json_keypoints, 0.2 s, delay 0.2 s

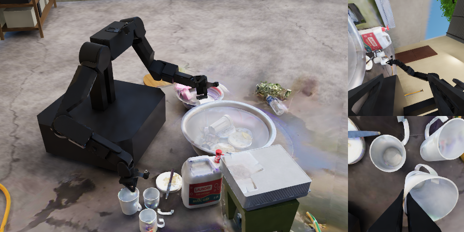R 292 -462 116, 22 -7 -97, 11 -99 10, 5. L 428 170 354, 13 -98 18, -24 14 96, 98. Camera 871 -1465 1331, -28 78 -56, 94 34 0
{"right": {"points": [266.5, -453.4, 232.6, 291.0, -449.9, 114.5, 293.7, -474.4, 117.0]}, "left": {"points": [412.0, 287.5, 332.8, 413.7, 178.9, 410.9, 441.8, 162.1, 297.1]}}

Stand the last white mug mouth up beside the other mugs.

{"right": {"points": [268.7, -456.3, 212.9, 293.3, -456.2, 95.1, 295.3, -476.0, 97.2]}, "left": {"points": [411.8, 287.4, 332.9, 413.6, 178.8, 411.2, 441.9, 162.0, 296.8]}}
